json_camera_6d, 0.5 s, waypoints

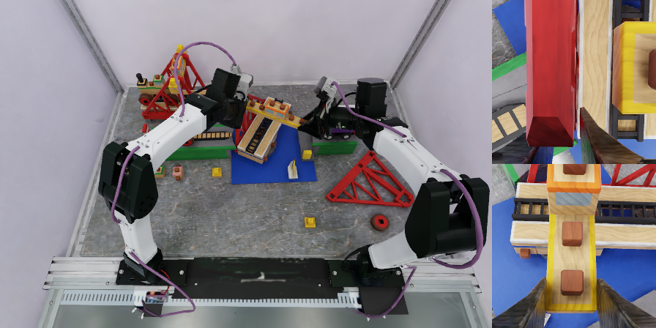R 167 -120 794, -84 -19 51, 44 -78 43, 31. L -24 -141 876, 35 -18 92, 89 36 -26, 15. Camera 850, -3 -49 -87
{"right": {"position": [0.167, -0.120, 0.794], "rotation": [-0.321, -0.591, -0.740, 0.442, -0.784, 0.435], "gripper": 0.031}, "left": {"position": [-0.024, -0.141, 0.876], "rotation": [0.285, -0.914, -0.290, 0.894, 0.363, -0.263], "gripper": 0.015}}

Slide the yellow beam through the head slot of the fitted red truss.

{"right": {"position": [0.167, -0.122, 0.795], "rotation": [-0.319, -0.594, -0.739, 0.447, -0.782, 0.435], "gripper": 0.017}, "left": {"position": [-0.024, -0.141, 0.876], "rotation": [0.285, -0.914, -0.290, 0.894, 0.362, -0.262], "gripper": 0.014}}
